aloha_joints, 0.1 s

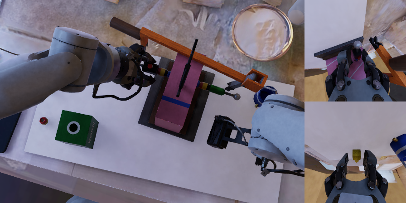R joints 27 -71 -57 -100 -6 -14 50, 369 -199 35, 1 -21 -98, 100 1 1, 47. L joints 53 -48 -43 -104 -109 40 43, 441 118 73, 37 -43 -82, 92 5 38, 27. Camera 222 25 864, 18 7 -98, 36 -93 0
[0.920, -0.831, -0.744, -1.815, -1.910, 0.698, 0.754, 0.22, 0.463, -1.241, -0.988, -1.738, -0.101, -0.245, 0.871, 0.39]

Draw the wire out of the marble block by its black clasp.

[0.914, -0.823, -0.745, -1.821, -1.924, 0.706, 0.776, 0.00, 0.463, -1.241, -0.988, -1.738, -0.101, -0.245, 0.871, 0.40]
